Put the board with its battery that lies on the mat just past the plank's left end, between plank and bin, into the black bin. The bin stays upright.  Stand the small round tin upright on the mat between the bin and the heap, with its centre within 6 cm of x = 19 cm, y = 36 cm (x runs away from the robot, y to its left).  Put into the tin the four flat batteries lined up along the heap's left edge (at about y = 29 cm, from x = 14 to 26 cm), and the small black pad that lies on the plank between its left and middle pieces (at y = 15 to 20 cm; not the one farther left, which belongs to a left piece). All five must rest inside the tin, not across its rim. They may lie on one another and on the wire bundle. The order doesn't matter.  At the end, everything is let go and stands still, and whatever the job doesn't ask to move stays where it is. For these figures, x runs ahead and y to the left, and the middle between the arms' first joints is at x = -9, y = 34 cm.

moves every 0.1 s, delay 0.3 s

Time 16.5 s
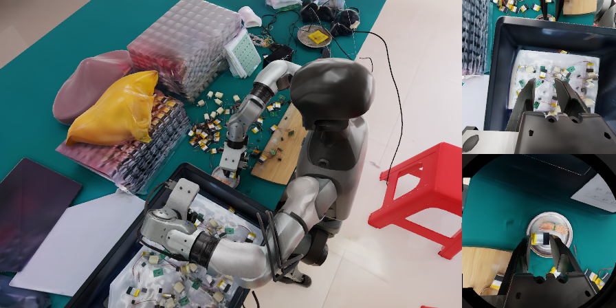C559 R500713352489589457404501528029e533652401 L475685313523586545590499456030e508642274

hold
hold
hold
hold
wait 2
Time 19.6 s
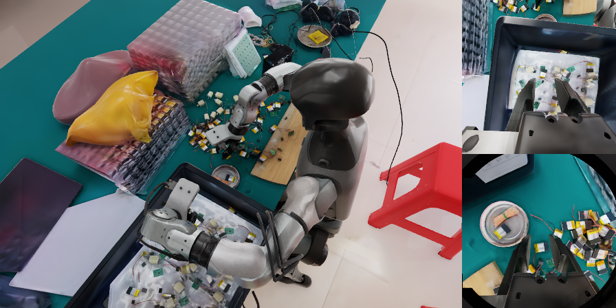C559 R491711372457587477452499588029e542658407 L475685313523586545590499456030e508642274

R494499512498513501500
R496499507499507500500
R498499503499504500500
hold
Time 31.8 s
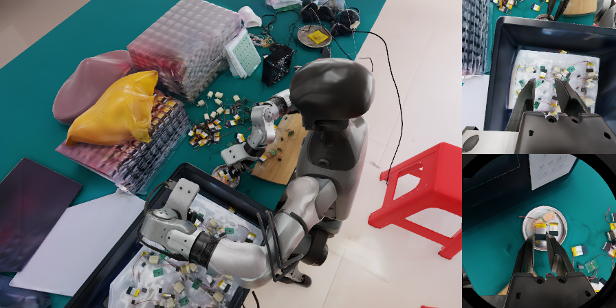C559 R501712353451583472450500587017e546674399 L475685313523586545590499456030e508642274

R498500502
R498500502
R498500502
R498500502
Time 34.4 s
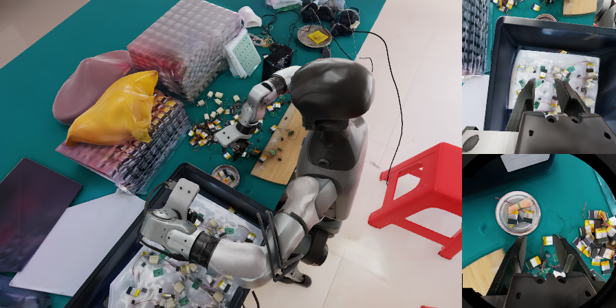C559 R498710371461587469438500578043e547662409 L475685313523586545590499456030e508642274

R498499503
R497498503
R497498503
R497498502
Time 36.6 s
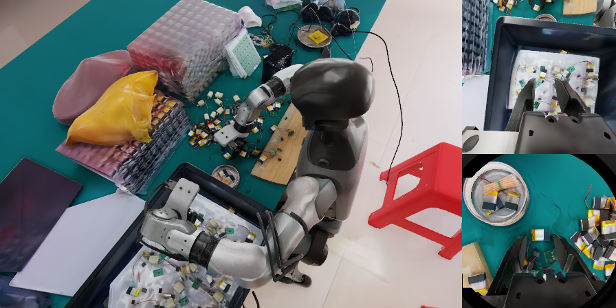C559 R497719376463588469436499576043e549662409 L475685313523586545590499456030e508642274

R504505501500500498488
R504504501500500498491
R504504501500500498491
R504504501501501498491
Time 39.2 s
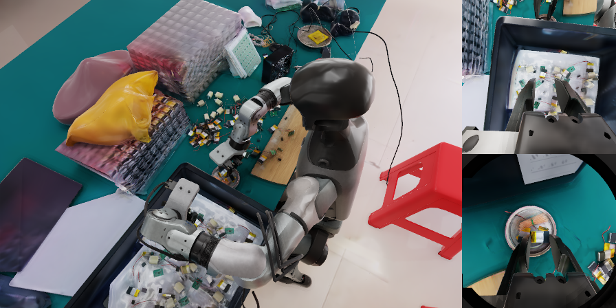C559 R494715358465588468432500573030e539665400 L475685313523586545590499456030e508642274

hold
R500500500500500500514
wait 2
R500500501500500500492
R500500501500500500491
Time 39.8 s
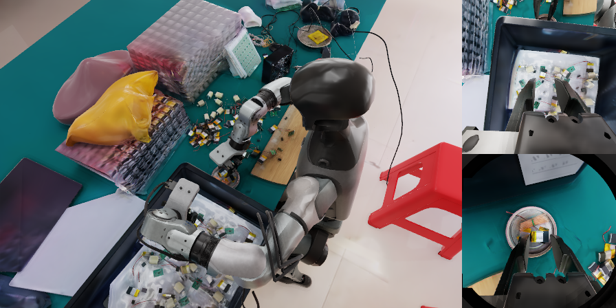C559 R495715357465588467432500573037e539665400 L475685313523586545590499456030e508642274

R500500501500500500495
hold
hold
hold
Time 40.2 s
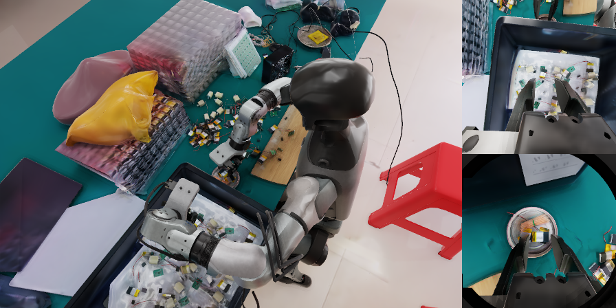C559 R495715357465588467432500573034e539665400 L475685313523586545590499456030e508642274

R503492502500497500500
R506483504500495500500
R519477511501488500485
R530475516500481499485
R540483521501474499492
R544493520501470499500
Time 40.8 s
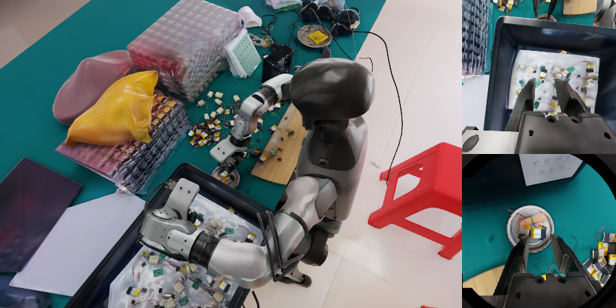C559 R496711359466588466429499570031e540662403 L475685313523586545590499456030e508642274

R547499521501469499500
R547499521501468499500
R547500524501468499500
R548501523501467499500
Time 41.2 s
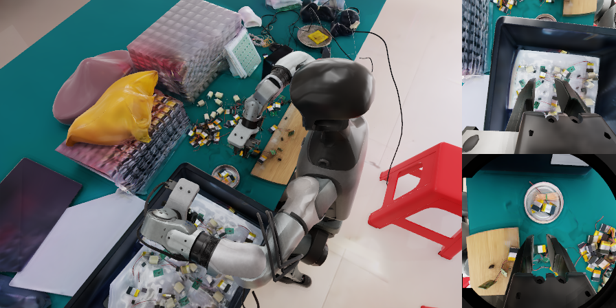C559 R509706368478589460413500548020e549652413 L475685313523586545590499456030e508642274

R548502526502468500500
R549501526501467500500
R547505527501475499500
R543509528501483499500
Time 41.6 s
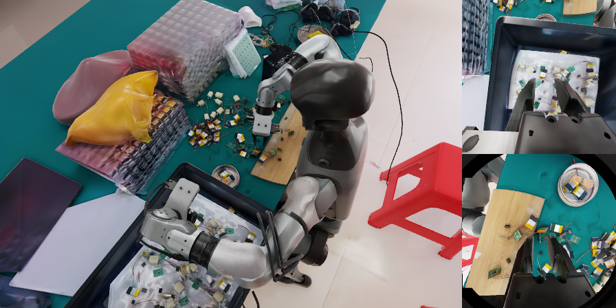C559 R525705378494590457401500515020e564643418 L475685313523586545590499456030e508642274

R534510522500491499500
R524509516499496500500
R513507510
R507505506
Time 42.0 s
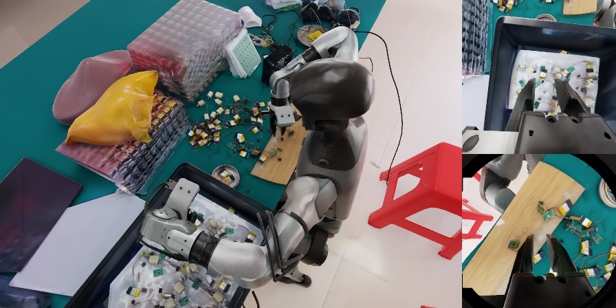C559 R541706387506591458401500487020e574637417 L475685313523586545590499456030e508642274

R504503504
R504503503
R504503503501502498500
R504503503501502498500
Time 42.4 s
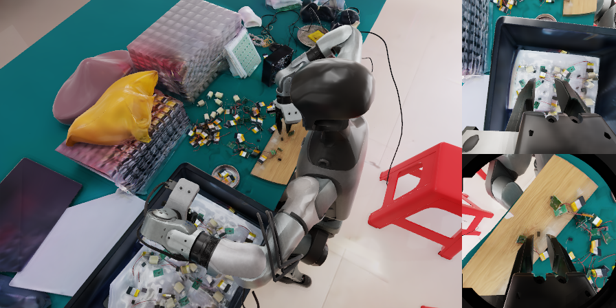C559 R544707390506590458401499483020e577636417 L475685313523586545590499456030e508642274

R503502503
R502501502
hold
hold
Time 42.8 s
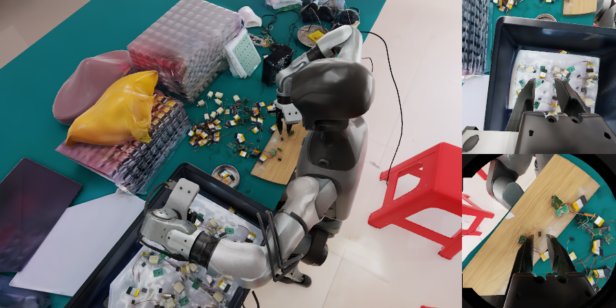C559 R545708390507590458401500483020e577636417 L475685313523586545590499456030e508642274

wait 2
R500509500
R500518499
R499520499
R498517500
R499512501
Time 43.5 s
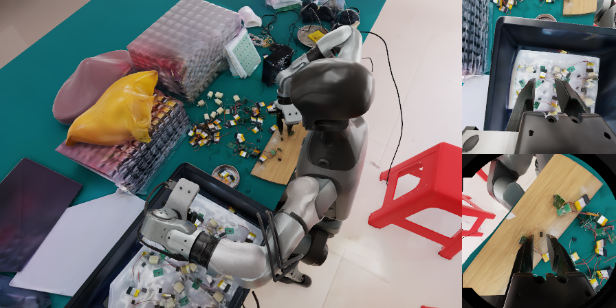C559 R545710390507590457401501484020e577637417 L475685313523586545590499456030e508642274

R499510500
R499509500
R499509499
R500506500
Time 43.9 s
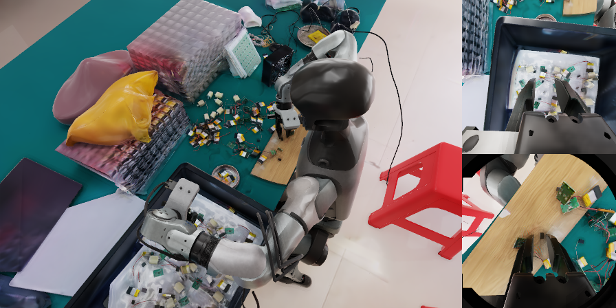C559 R545715390507590458401501485020e575641417 L475685313523586545590499456030e508642274

R500505499
R500505498500501500481
R500505498500501500481
R500500500500500500504
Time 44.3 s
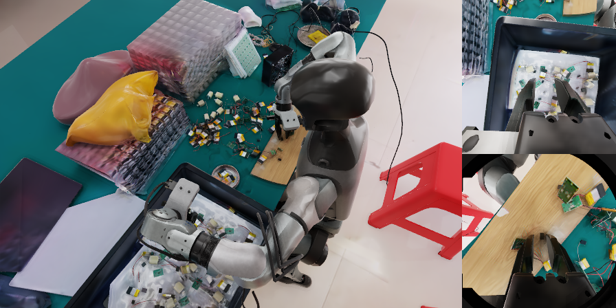C559 R545717390507590458401500484019e574642418 L475685313523586545590499456030e508642274

R500500500500500500500
R501499499
hold
hold
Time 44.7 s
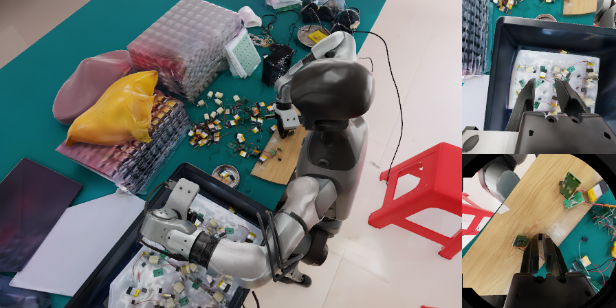C559 R546717392508591459401501484008e574641418 L475685313523586545590499456030e508642274

hold
hold
R500500498500500500489
R500500498500500500489
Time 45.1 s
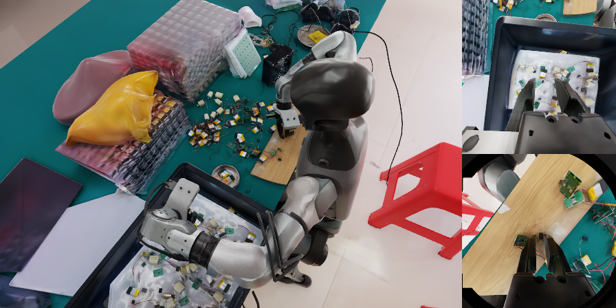C559 R546717392507591459401501485011e575641418 L475685313523586545590499456030e508642274

hold
hold
hold
R498490498
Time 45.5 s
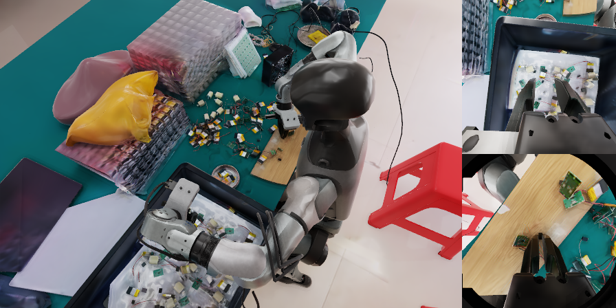C559 R546717392507591459401501485005e575641418 L475685313523586545590499456030e508642274

R497481497
R485471489499502500496
R474468481499504501495
R460478469498508501495
R454491462498512500495
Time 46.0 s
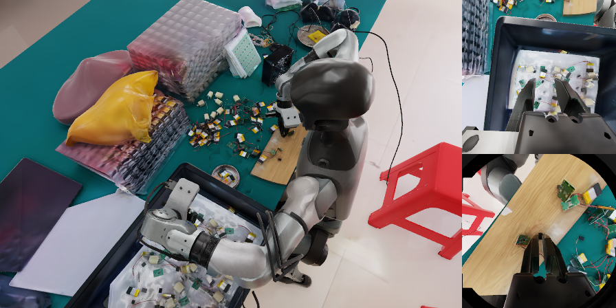C559 R545713391507591460401502486005e575639417 L475685313523586545590499456030e508642274

R449499459498514499495
R448500464500516499495
R446500465500516500495
R444501466500516501495
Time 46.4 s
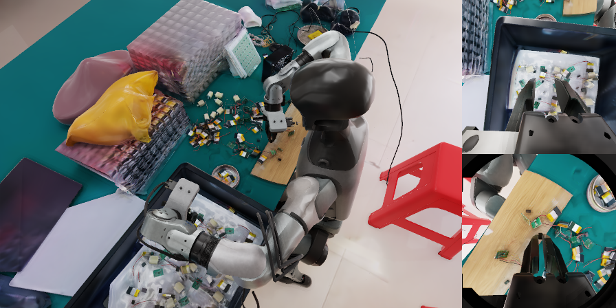C559 R531707379503590456400500494005e567642417 L475685313523586545590499456030e508642274

R448501470500515501495
R452501474500514501495
R462506482501510502496
R470510487500507502496
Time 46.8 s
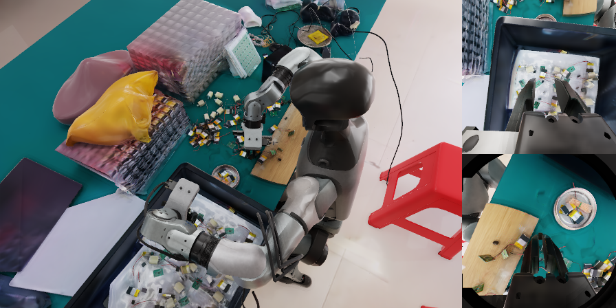C559 R514708365498589454400502509005e549651413 L475685313523586545590499456030e508642274

R478513494501504503496
R483514496501502503496
R489508497500500503495
R491501499500500503495
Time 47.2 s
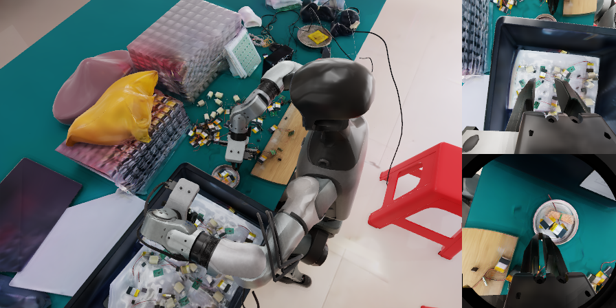C559 R504712358494589455402504520005e539656405 L475685313523586545590499456030e508642274

R493497499500499503495
R494496499500500503495
R494496499
R494496499
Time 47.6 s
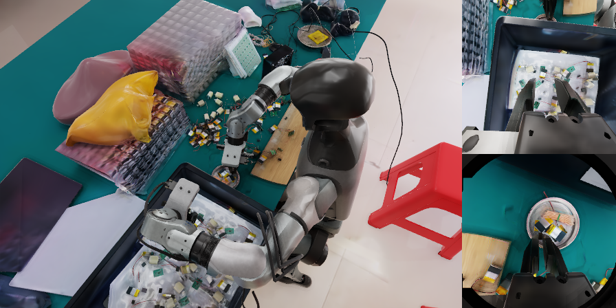C559 R502716357493589456402503521005e538659403 L475685313523586545590499456030e508642274

R495496498
R496496498
R497497499
R498498499
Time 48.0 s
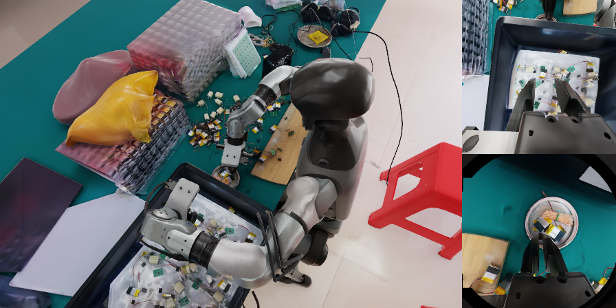C559 R501716357492589456402502521005e538659403 L475685313523586545590499456030e508642274

hold
hold
hold
hold
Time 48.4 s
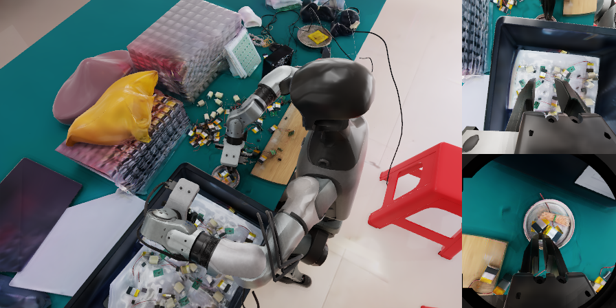C559 R500715357491589456402501521005e538658403 L475685313523586545590499456030e508642274

R500500500500499500514
R500500500500499500513
R500500500500499500510
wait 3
R501494501
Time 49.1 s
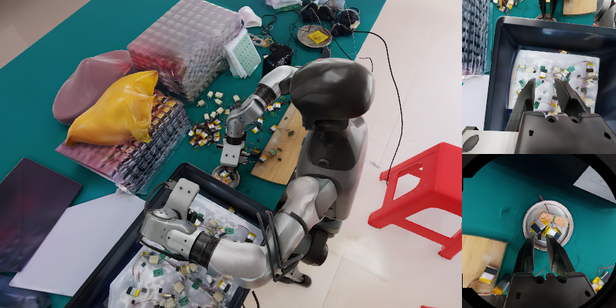C559 R500715357491589455402500520017e537658403 L475685313523586545590499456030e508642274

R501487501
R503476505500501499512
R504468508499501499512
R504466513499501499507
R506468514
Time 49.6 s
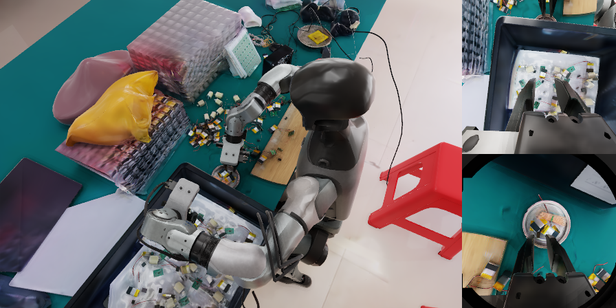C559 R500712358491590456402500520020e538656404 L475685313523586545590499456030e508642274

R505476511
R504482509
R503490502
R501495500
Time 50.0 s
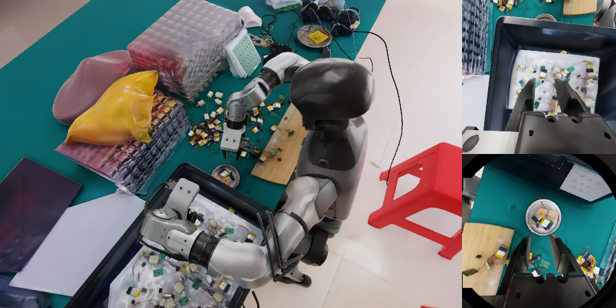C559 R501701363491590457402500521030e540650408 L475685313523586545590499456030e508642274

R501498499
R500498500
R500498500
hold
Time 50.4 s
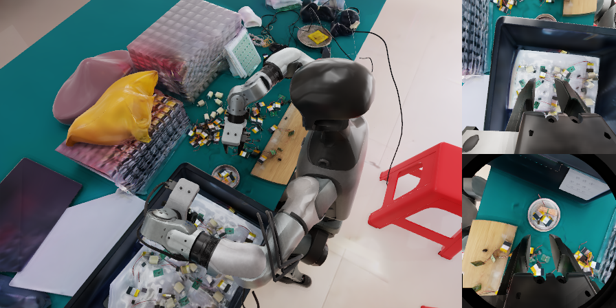C559 R502698365491590456402501521030e541647409 L475685313523586545590499456030e508642274

hold
hold
hold
hold
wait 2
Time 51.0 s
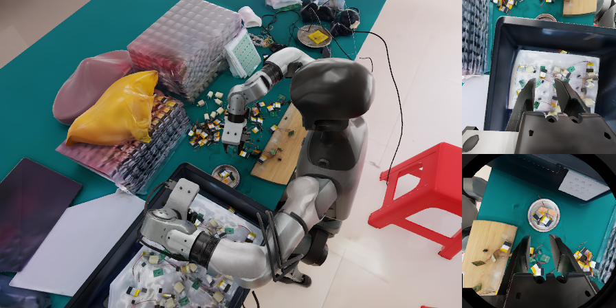C559 R501698365491589456402501521030e541647409 L475685313523586545590499456030e508642274

hold
hold
hold
hold
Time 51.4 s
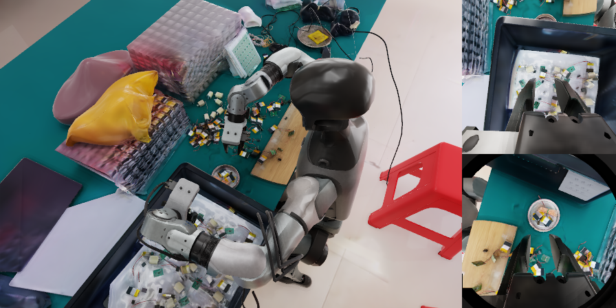C559 R501698365491589456402501521030e541647409 L475685313523586545590499456030e508642274

hold
hold
hold
hold
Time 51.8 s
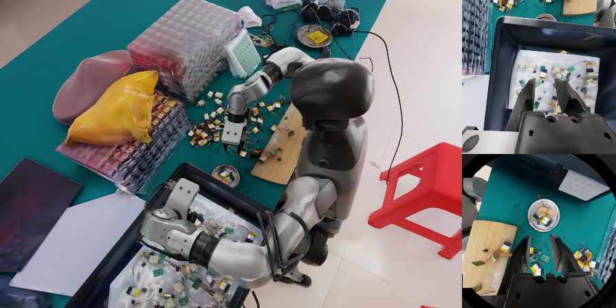C559 R501698365491589456402501521030e541647409 L475685313523586545590499456030e508642274

hold
hold
hold
hold
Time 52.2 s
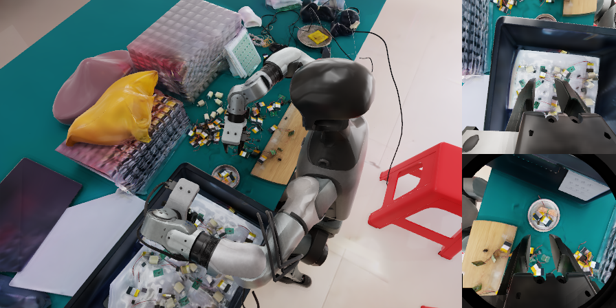C559 R501698365491589456402501521030e541647409 L475685313523586545590499456030e508642274

done
